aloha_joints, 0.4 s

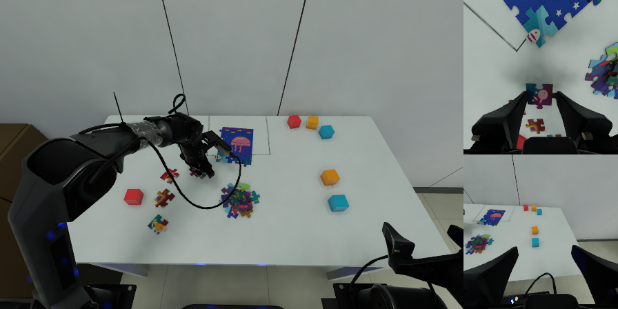R joints -4 -3 -28 -5 63 -2, 106 -334 251, 84 -15 -51, -10 -99 13, 100. L joints -28 120 -84 5 56 15, 370 119 48, 4 3 -100, -73 -68 -5, 54. Camera 9 0 617, 60 1 -80, 0 -100 -1
[-0.484, 2.098, -1.474, 0.079, 0.974, 0.261, 0.54, -0.073, -0.045, -0.485, -0.093, 1.104, -0.042, 1.00]

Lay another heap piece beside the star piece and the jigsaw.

[-0.407, 2.150, -1.490, 0.105, 0.935, 0.357, 0.50, -0.073, -0.045, -0.485, -0.093, 1.104, -0.042, 1.00]
